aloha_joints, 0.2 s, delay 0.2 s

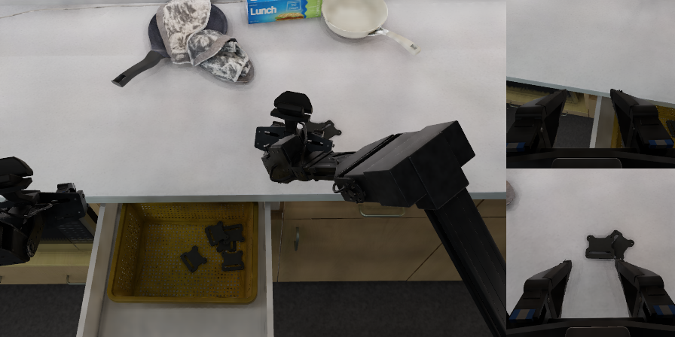R joints 38 56 -3 91 -42 -54, 529 -79 49, 74 -29 -61, -31 -95 7, 60. L joints 19 25 57 11 -46 -3, 369 388 113, 78 12 -62, 16 -99 0, 59. Camera -15 15 845, 50 1 -87, -1 -100 -2
[0.336, 0.437, 1.003, 0.187, -0.810, -0.045, 0.87, 0.665, 0.983, -0.059, 1.591, -0.741, -0.941, 0.90]

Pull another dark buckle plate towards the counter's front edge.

[0.336, 0.437, 1.003, 0.187, -0.810, -0.045, 0.88, 0.644, 1.009, -0.083, 1.609, -0.743, -0.973, 0.92]
